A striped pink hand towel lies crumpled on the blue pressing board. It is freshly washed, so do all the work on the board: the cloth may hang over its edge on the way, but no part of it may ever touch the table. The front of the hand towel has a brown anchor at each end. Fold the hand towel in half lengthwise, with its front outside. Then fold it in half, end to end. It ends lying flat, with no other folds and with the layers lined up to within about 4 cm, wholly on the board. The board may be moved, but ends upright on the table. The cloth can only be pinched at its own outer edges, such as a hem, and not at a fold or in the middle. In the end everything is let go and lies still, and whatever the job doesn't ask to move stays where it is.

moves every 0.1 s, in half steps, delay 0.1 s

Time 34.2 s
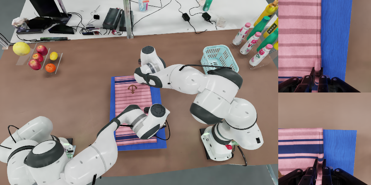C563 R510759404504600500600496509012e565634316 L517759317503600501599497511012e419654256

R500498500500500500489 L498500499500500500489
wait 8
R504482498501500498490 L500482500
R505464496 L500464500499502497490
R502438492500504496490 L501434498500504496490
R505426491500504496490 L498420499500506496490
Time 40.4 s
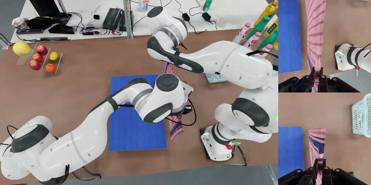C563 R539693400531595502595469505012e595617308 L543694318530595501595470504012e414642267

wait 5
R480500498 L480500498
R462502499 L460502498
R448504498 L431508495
R460504502 L453508498
R444510500 L445512499
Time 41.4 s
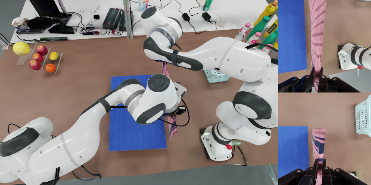C563 R531694400530595501595470504012e591619313 L534694317530595501595470504012e406637262

R414526492 L426526501
R393538494 L392542496
R396546493 L388556491
R401544496 L397560494
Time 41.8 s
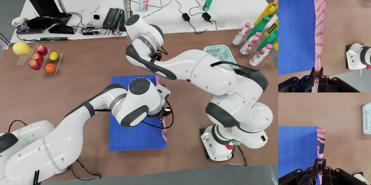C563 R512703399531595502595469505012e572629311 L516701317530595501595470504012e394632256

R404550495499500506490 L401564496501500503490
R404558495500500507490 L403568497499500506490
R402556494499500511490 L404566495499500509490
R399552495499502511490 L402564494501500510490
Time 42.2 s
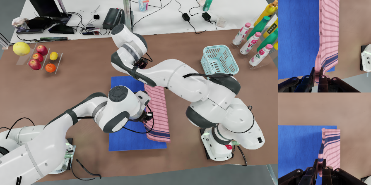C563 R495714398527596502596472505012e560639313 L498713316527596500596473504012e382630249

R395542498500502512490e451564525 L396552493501500510490
R392534496502500513490e455566530 L393544494500500512490
R459516495501500514490 L460528498498502515490
R531504499500500516490 L531520502499502518490
